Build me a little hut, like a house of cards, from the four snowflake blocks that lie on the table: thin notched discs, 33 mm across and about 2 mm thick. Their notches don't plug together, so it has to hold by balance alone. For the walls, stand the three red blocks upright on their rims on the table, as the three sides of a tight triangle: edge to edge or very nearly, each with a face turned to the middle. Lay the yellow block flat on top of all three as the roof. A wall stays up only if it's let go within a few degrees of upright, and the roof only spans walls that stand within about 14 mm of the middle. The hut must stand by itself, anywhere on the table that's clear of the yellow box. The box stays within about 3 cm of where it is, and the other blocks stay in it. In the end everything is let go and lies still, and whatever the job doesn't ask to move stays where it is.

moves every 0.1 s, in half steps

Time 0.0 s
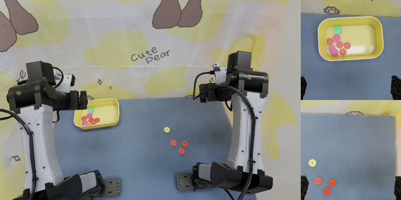C557 R564637344498589546600499505094 L426636335497588548600500507094

R478520496496506502500
R456542492490512503500
R443558489488516505500
R444548477496524502495
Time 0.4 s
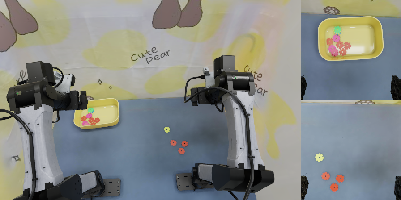C557 R556645343496592538600503504093 L426636335497588548600500507094

R452536470504532500495
R453528466510536499500
R459530464514538499490
R463536463516540499490
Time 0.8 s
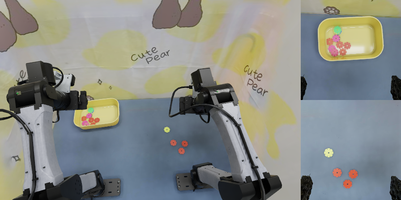C557 R545653336499593537600503496083 L426636335497588548600500507094

R467538463518542501495
R471540465522544502490
R476542470524544504490
R480546470526544504494
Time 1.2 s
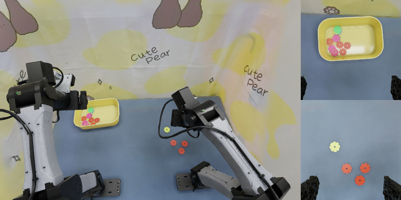C557 R537663327503591541599503485071 L426636335497588548600500507094

R484548473529542508489
R486550473531542511489
R488550473533542513494
R492550475537540515492
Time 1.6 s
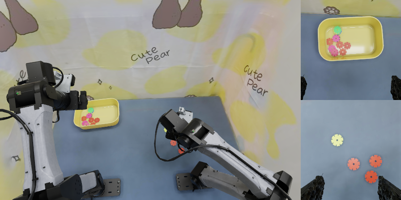C557 R532674319505588547596508475058 L426636335497588548600500507094

R496552478541538517493
R500554480543536520500
R503554484542532522500
R507556489544530522500
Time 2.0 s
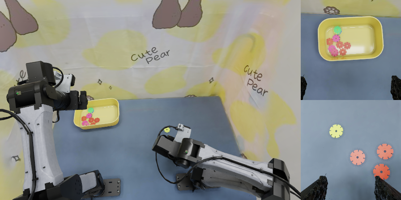C557 R529687312505581558594517469053 L426636335497588548600500507094

R511556491544526522500
R520552496545520510500
R530544502542516499500
R531530509537514493500
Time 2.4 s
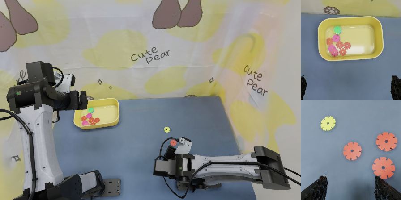C557 R531699308505572569592523469053 L426636335497588548600500507094

R535520515533510485500
R533512517530506482500
R535508517526502480500
R531504515522500482500
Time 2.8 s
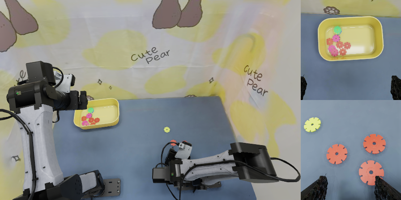C557 R535704308514566574593516468053 L426636335497588548600500507094

R525500514519500484500
R523498514517498483500
R523498514515498483500
R523496512515496483500
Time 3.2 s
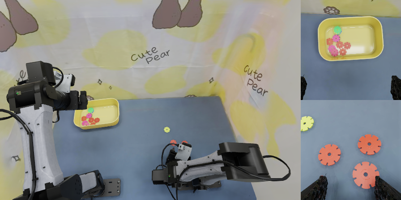C557 R537707308518564575594511468053 L426636335497588548600500507094

R523496512513496483500
R523496512514496481500
R521494512513498483500
R519488512513496487500
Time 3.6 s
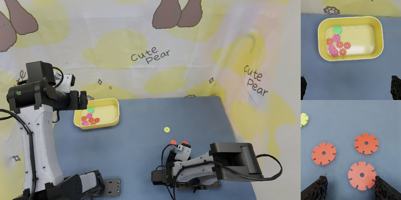C557 R538709308521563575594507468053 L426636335497588548600500507094

R517484511513496491500
R517484511513496491500
R517482511513496491500
R517482511513496491500
R517482511513496491500
R517482511513496491500
R517482511513496491500
R517482511513496491500
R517482511513496491500
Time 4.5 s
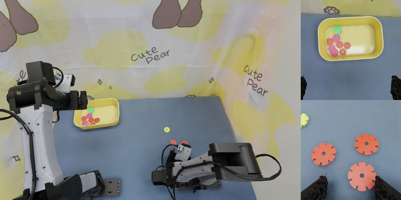C557 R538708308521562576595507468053 L426636335497588548600500507094

R517484511511498491500
R515486509509498491500
R514490505505500492500
R512492503503500492500
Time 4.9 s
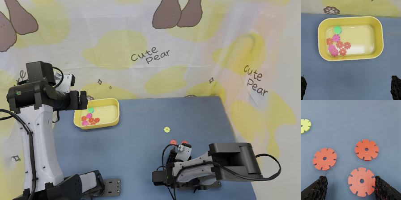C557 R538707309520559578595508470053 L426636335497588548600500507094

R512492501503500492500
R512494501503500492500
R512494501503500492500
R512494501501500492500
R512494501501500492500
R512494501501500492500
R512494501501500492500
R512494501501500492500
R510494501500500494500
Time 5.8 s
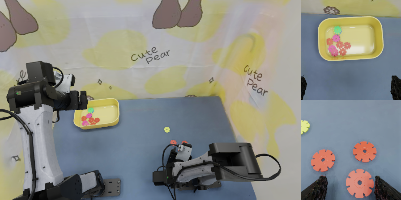C557 R539707309521558579595506470053 L426636335497588548600500507094

R508496501
R504498500
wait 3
R504506500498500500500
R506512502494500502500
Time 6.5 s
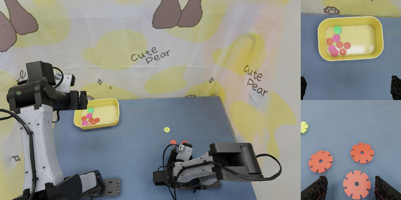C557 R540707310522558579595505470053 L426636335497588548600500507094

R504514502494500503500
R496512500494500505500
R488510499496498506500
R488510499496500506500
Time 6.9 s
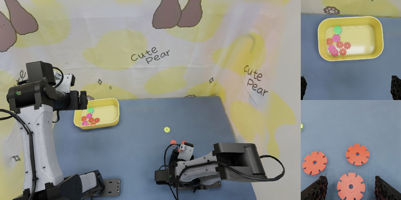C557 R542707310522558578595504470053 L426636335497588548600500507094

R488510499496500506500
R488510499496500506500
R488510499495500508500
R488510499495500508500
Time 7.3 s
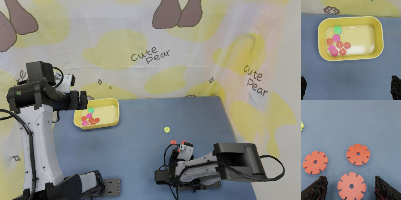C557 R541707310522558578596503471053 L426636335497588548600500507094

R490510499495502508500
R490510499496502506500
R490510499496502506500
R488510497496500506500
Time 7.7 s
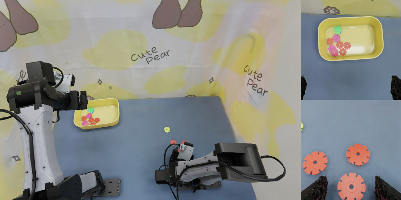C557 R541707310522559578595504470053 L426636335497588548600500507094

R488510497498500506500
R488510497498500506500
R490510497496502506500
R490510499496502506500
R490510499496502506500
R488510497496500506500
R488510497496500506500
R488508497498500506500
R488508497498500506500
R490508497496502506500
R490510499496502506500
R490508499496502506500
R488510497496500506500
R488510497498500506500
R488508497498500506500
R490510497496502506500
R490510499496502506500
R490508499496502506500
R488510497496500506500
R488510497496500506500
R488510497498500506500
R488510497496500506500
R490510497496500506500
R490510499496502506500
R488508497498500506500
R484510499497500510500
R478512498497500514500
R480512498497502514500
R480512498497500512500
R490508497496500506500
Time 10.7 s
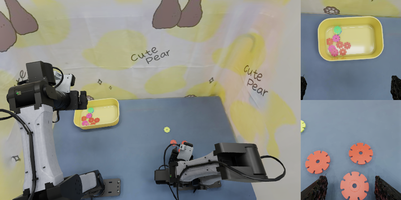C557 R541708310521559578595506471053 L426636335497588548600500507094

R496506498496500502500
R498506498
R498506498
R498506498
R498506498
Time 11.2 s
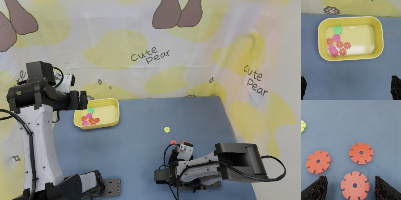C557 R540708310520559578595506471053 L426636335497588548600500507094

R498506498
R498506498
R498506498
R496506498
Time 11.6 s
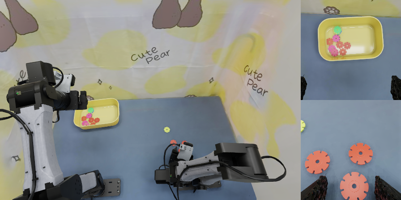C557 R541708310521559578596505471053 L426636335497588548600500507094

R496506498
R496506498
R496506498
R496506498
R494504498
R498510498498502500500
R502514496498502498500
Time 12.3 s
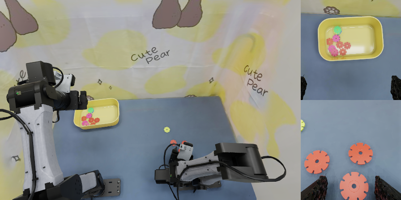C557 R541708310521559578596504471053 L426636335497588548600500507094

R504520496498502494500
R504518496
R498514498
R494510498
